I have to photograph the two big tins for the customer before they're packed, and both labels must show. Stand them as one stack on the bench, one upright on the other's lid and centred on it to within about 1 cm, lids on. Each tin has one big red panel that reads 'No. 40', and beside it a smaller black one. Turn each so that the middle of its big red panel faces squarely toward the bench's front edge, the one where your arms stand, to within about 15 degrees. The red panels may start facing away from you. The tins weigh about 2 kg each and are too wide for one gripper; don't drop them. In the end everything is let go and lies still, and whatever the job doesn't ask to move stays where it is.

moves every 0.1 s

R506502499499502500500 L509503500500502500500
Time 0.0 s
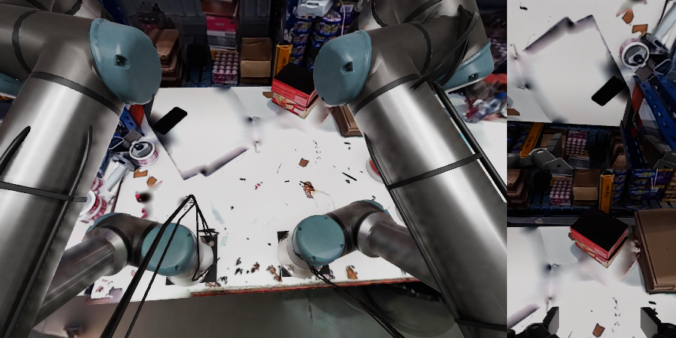C560 R553589377496587549600501506088 L431585369496586551401501490087

R512505499497505500500 L519505500500505500500
R524509498494510500500 L539511500499510500500
R534513497492515500500 L556515500499514500500
R546517495489520501500 L575521499499520500500
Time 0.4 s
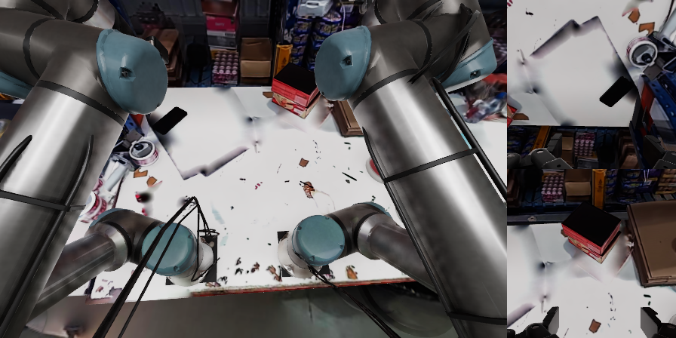C560 R558591376500589545600501499088 L439587369500586551400501497087

R555520494487523501500 L590525499498524500500
R562522493486526502500 L601528498498527500500
R566524493485527503500 L607529498498528500500
R567524492485528504500 L610530498499529501500
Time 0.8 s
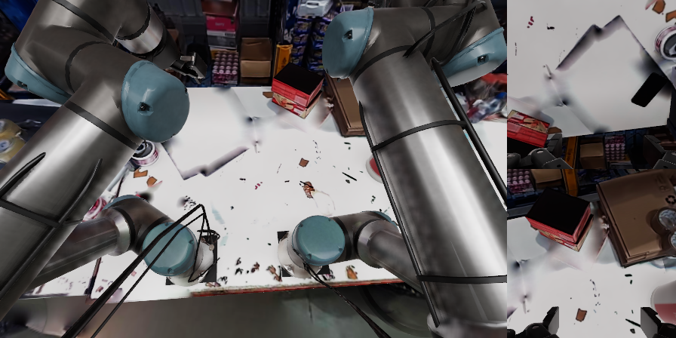C560 R572596375507594534598501479088 L461593369510587549402501518087

R568524492485529505500 L611531498499529501500
R568524492485529506500 L612532498499529501500
R568523492485529507500 L612533498498529501500
R568523492485529508500 L613533497498529501500
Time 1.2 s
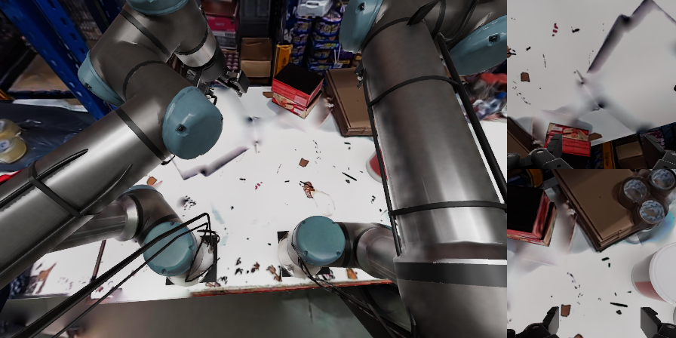C560 R588602373509598520590501456088 L488600369521587544409501541087

R568523492486529509500 L613534497498530501500
R568523492487529510500 L612535497499530501500
R568523492487529510500 L612535497499530501500
R568524492488529511500 L612536497499530501500
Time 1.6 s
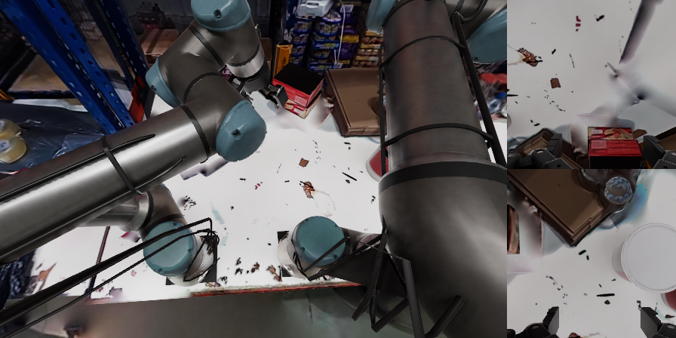C560 R604608371505600507577501436088 L515609369530588537422501562087

R567524492488529511500 L612537497499530502500
R567526493489529512500 L612536497499529501500
R567526493490529512500 L611537497499529502500
R567528493491529513500 L611537497499529501500
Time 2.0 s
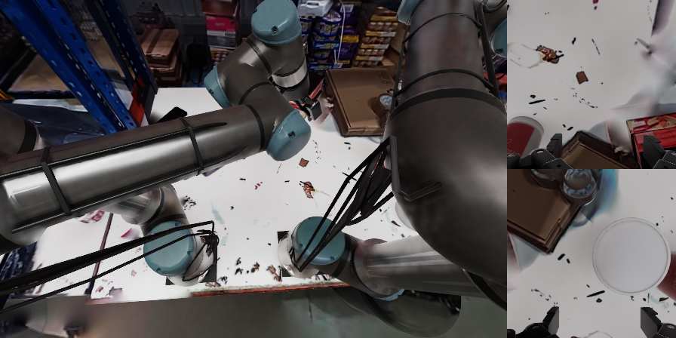C560 R620614370496600497559500419088 L541617369537589528439501579087

R567529493492528514500 L611538498499529501500
R566532493493528514500 L611538498499530501500
R566534493493528515500 L611539498500530502500
R566538493494528515500 L610540498500530502500
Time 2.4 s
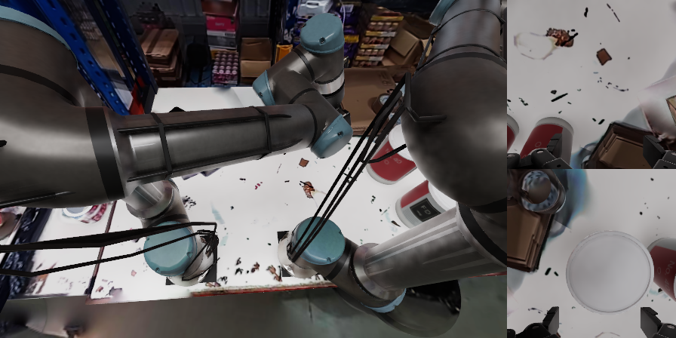C560 R636621368483598493539501408088 L568626368541590517460501592087

R566541493495528515500 L610540498500529502500
R565545493496529515500 L610541498500529502500
R564549493497529515500 L610541498500529501500
R559549493498527515500 L602538498500527501500
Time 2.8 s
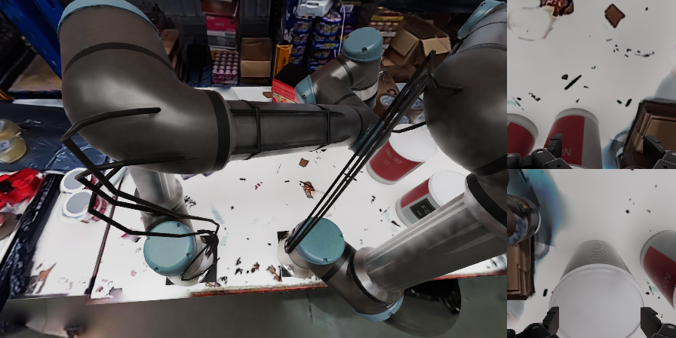C560 R651631367470595495516500401088 L594636368542590507483500599087

R554549493499524514500 L594536498500525501500
R544542494499519511500 L576529498500521501500
R534535495500515509500 L560524498500517501500
R523524497500510506500 L540516499500511501500
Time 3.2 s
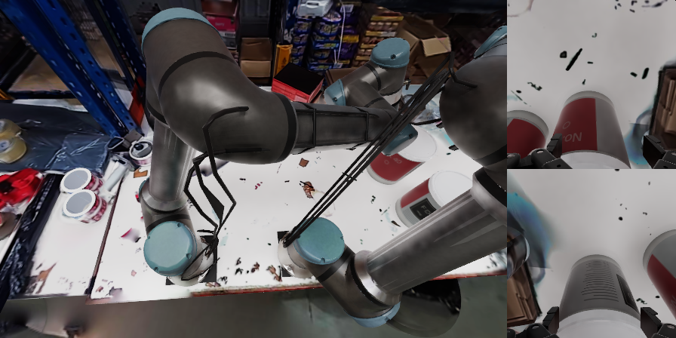C560 R662642365460592501499500400088 L613643368542591500501500600087

R514515498500507504500 L524510499500507500500
R508508499500504502500 L513506499500504500500
R505504500 L507503499
R503502500 L504502499
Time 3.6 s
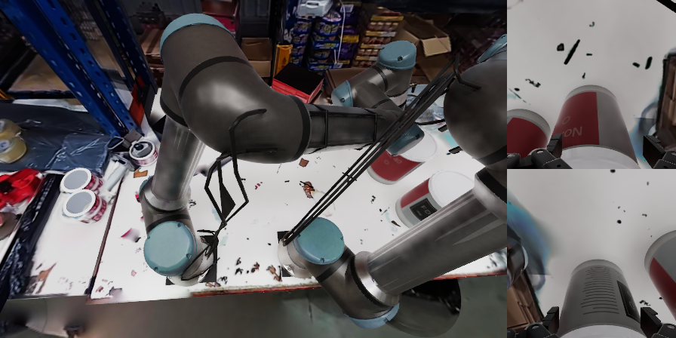C560 R665644365458591502495500400088 L618645368542591498505500600087

R502501500 L502501500
hold
hold
hold
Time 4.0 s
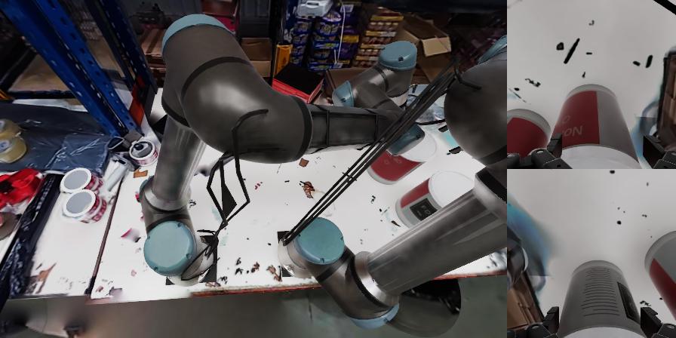C560 R665645365458591502494500400088 L618645368542591497506500600087

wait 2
R494505497 L500505497
R489510495 L500510493
R482521494 L504522491
R478530494 L508533490
R476535496 L512538493
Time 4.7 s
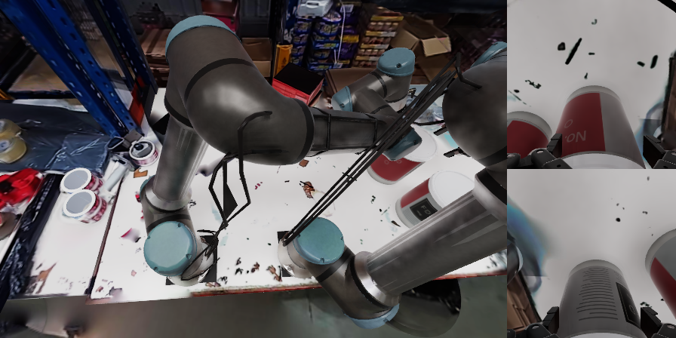C560 R662649364458591503494500400088 L619649366542591497506500600087

R476538498 L516540495
R478532499 L516534497
R481525500 L515529499500499501500
R485515500 L512518499
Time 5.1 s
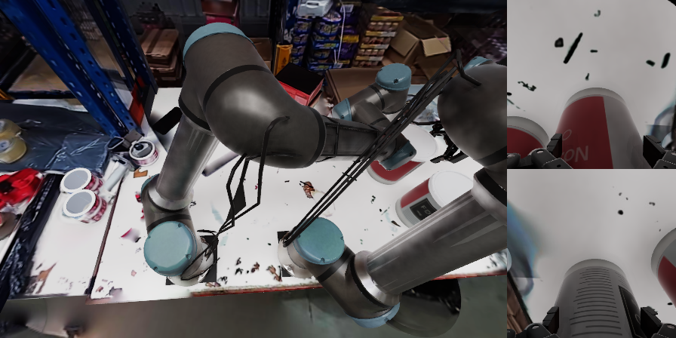C560 R657657363458591503494500400088 L622658365542591497506500600087

R489508500 L509508500
R492501500 L506501499
R494497500 L505496499
R495495501 L504494499500500499500
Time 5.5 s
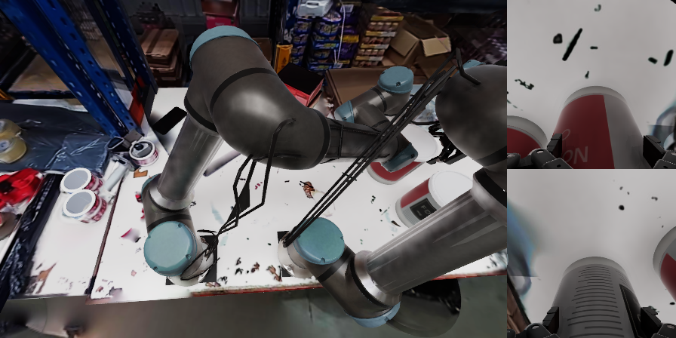C560 R656659363458591503494500400088 L624659365541591497506500600087

R496493501 L504492499
R496493501 L504490499
R496492501 L505488499500500498500
R496491501 L505486499
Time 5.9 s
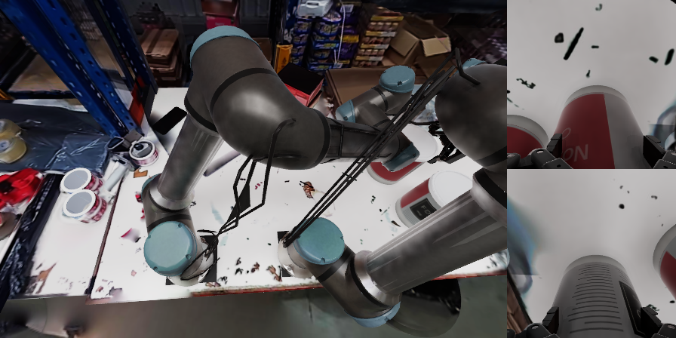C560 R655657363458591503494500400088 L624658364541591497506501600087

R496490501 L505484500
R495489500 L505483500
R495488500500499501500 L505481500
R495488500 L505481500
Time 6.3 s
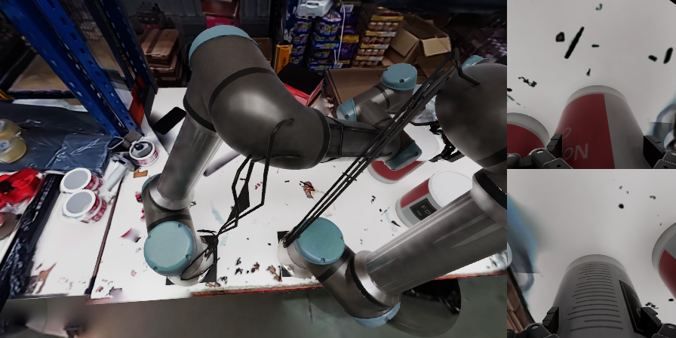C560 R655655364458591503494500400088 L624657364541591497506501600087

R495489500 L505481500501500497500
R495491500 L505484500501500497500
R495493500 L505486500501500497500
R495495500 L505488500
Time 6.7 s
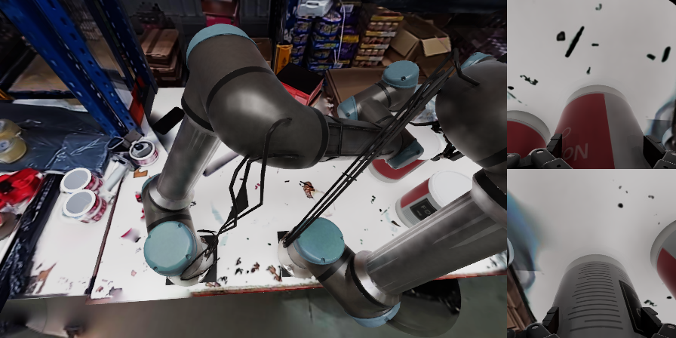C560 R655654364458591503494500400088 L624655364542591497506500600088

R495496500 L505489500
R495497500 L505490500
R495497500 L505490500
R495498500 L505490500
R495498500 L505491500
R495498500 L505491500
R495498500 L505491500
R495498500 L505491500
R495498500 L505491500
R495498500 L505491500
R495498500 L505490500
R493497500 L502490499
R491496501 L500489499500499498500
R486495501500498502500 L495488498500498498500
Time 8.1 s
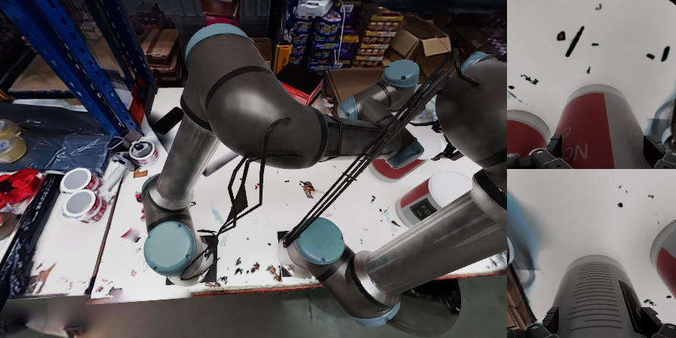C560 R655653364458591503495500400088 L624654364542591497506500600088

R482494501500497501500 L491488497500497498500
R474495501500495501500 L483489496500495498500
R468496501500494501500 L477490495501494498500
R460497502500493501500 L469491494501492498500
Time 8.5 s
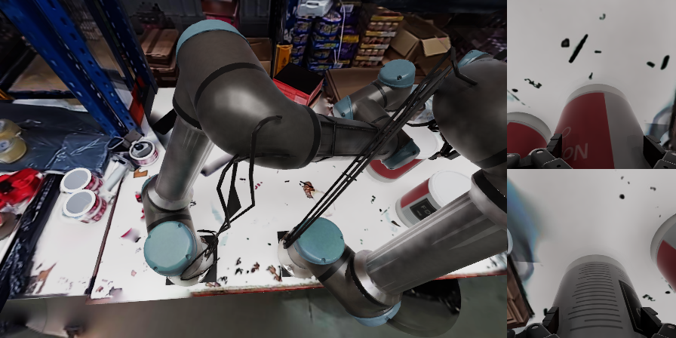C560 R652652364458591502497500400088 L621653364542591498504501600088

R454498502500492501500 L463492493501491498500
R447498501500490501500 L456492492501490498500
R442498501500489501500 L451492491500489498500
R438498501500488501500 L447493490500488498500
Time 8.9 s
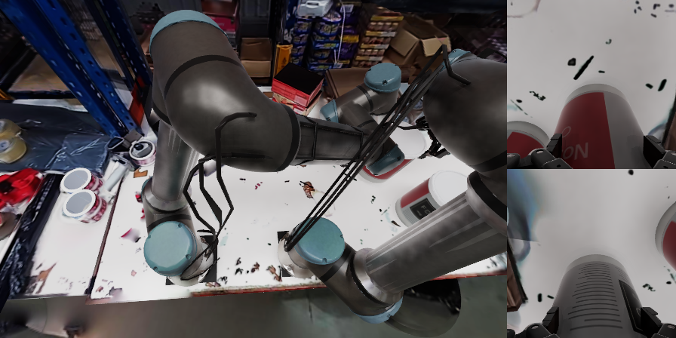C560 R640652364457590498505500400088 L609653362542591502495500600088

R435498501500488501500 L445493490500488498500
R434498501500487500500 L444493490500488498500
R433498501500487500500 L444493490501487498500
R433499501500487500500 L444493490501487498500
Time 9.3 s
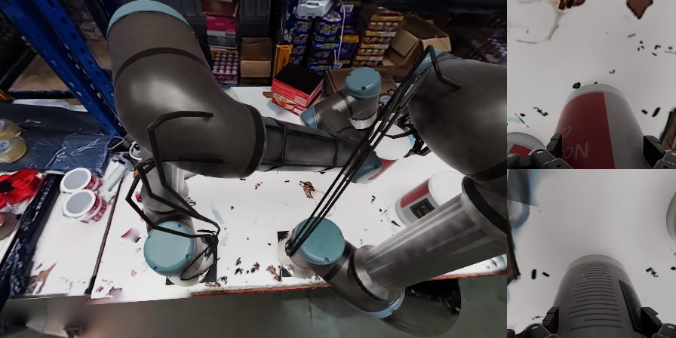C560 R625652365458591494515500401088 L595653359541591506485500599088

R433499501500487501500 L444493490501487497500
R433499500499488501500 L444494490501488497500
R434499500499488501500 L445494491501488497500
R434499500499488501500 L445494491501488498500
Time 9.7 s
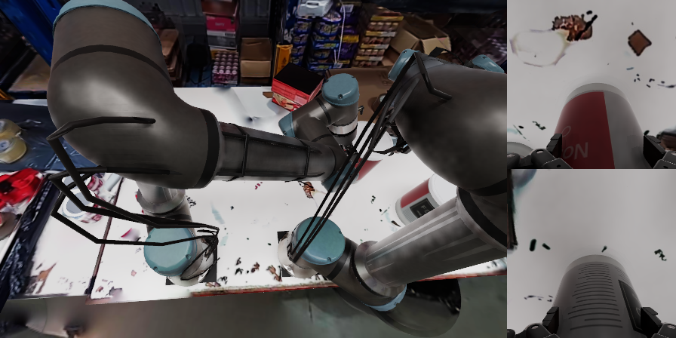C560 R611652365459591489525500403088 L581653357541591510475500597088

R434499500500488501500 L445494491500487498500
R434499500500488501500 L445494491500487498500
R434499500500488501500 L446494491500487498500
R434499500500488501500 L446494491501487498500
